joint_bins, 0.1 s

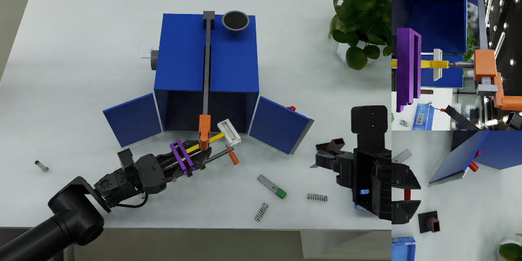R joints -20 -61 7 -122 -130 59 -74, 457 -288 171, 54 4 -84, 7 -100 0, 19. L joints -37 47 -68 -90 51 -22 -18, 489 -4 137, 47 -88 -2, -88 -47 0, 12. Camera 159 4 871, 46 2 -89, 1 -100 -1

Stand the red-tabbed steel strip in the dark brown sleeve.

103 130 143 154 124 147 131 0 128 128 128 128 128 128 128 0
